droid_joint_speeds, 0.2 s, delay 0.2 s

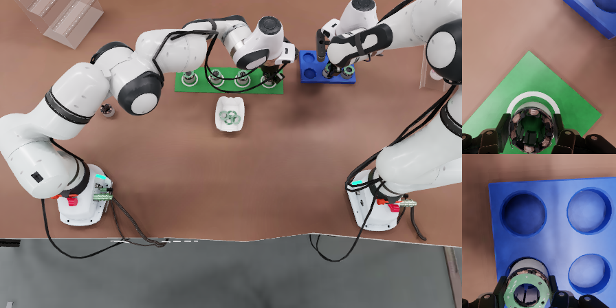R joints 1 17 12 -137 -10 152 -67, 485 -403 45, 0 0 -100, 100 -1 0, 47. L joints -52 62 -11 -61 14 132 -14, 452 -156 30, 11 -13 -99, -75 -66 1, 46. Camera -238 3 1142, 31 -1 -95, 2 -100 1

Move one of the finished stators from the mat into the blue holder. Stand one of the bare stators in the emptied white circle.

[0.00, -0.01, 0.00, -0.01, 0.01, 0.00, -0.01, 0.92, 0.00, 0.00, 0.00, 0.00, 0.00, 0.00, 0.00, 0.93]
